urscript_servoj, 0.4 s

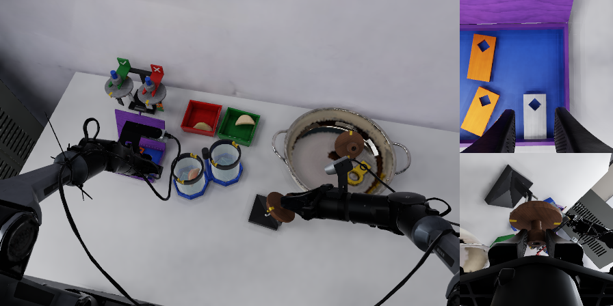R joints 5 99 -45 79 57 -82, 299 -86 113, 14 84 -52, -61 49 63, 27. L joints -1 94 -45 -7 21 7, 342 279 50, 37 -2 -93, -7 -100 -1, 24. Camera 22 -10 796, 47 10 -88, 20 -98 0
servoj([0.0819, 1.7295, -0.7835, 1.3720, 0.9885, -1.4350]) # right
rq_move(187) # right
servoj([-0.0129, 1.6471, -0.7812, -0.1135, 0.3722, 0.1144]) # left
rq_move(194) # left

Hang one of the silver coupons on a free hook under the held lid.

rq_move(255) # right
servoj([-0.0118, 1.7192, -0.7348, -0.1802, 0.2553, 0.1911]) # left
